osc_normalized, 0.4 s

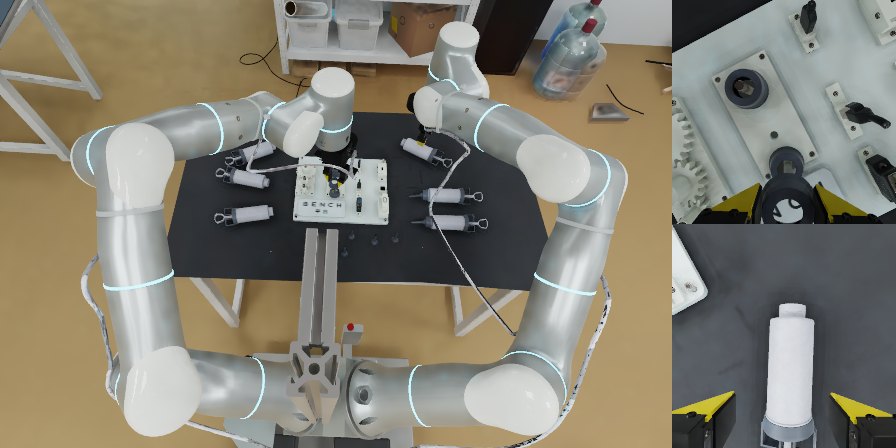R 783 -266 97, -1 1 -100, 88 -48 -1, 57. L 594 25 91, -1 0 -100, -49 -87 0, 32. Camera -95 20 1034, 49 0 -87, 4 -100 3

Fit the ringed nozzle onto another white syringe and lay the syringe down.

[0.009, 0.000, -0.042, 0.000, 0.000, 0.000, -0.38, -0.240, -0.028, 0.109, 0.000, 0.000, 0.004, 0.53]
